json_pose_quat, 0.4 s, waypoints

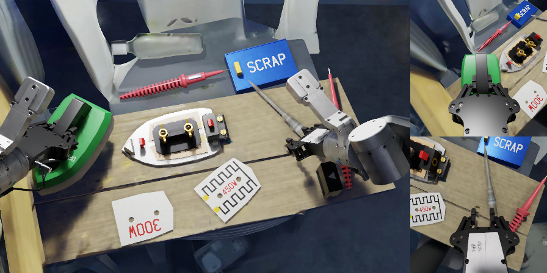R 421 -181 115, 45 20 -87, 39 -92 0, 30. L 502 230 191, 54 -46 -71, -65 -76 0, 22. Camera 124 68 1119, 32 -7 -95, -22 -97 0
{"right": {"position": [0.421, -0.181, 0.115], "rotation": [0.053, -0.948, -0.192, -0.250], "gripper": 0.030}, "left": {"position": [0.502, 0.230, 0.191], "rotation": [0.133, 0.868, -0.319, 0.357], "gripper": 0.022}}

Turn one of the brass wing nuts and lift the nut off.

{"right": {"position": [0.456, -0.022, 0.161], "rotation": [0.016, -0.973, -0.041, -0.225]}, "left": {"rotation": [0.133, 0.867, -0.319, 0.357], "gripper": 0.000}}
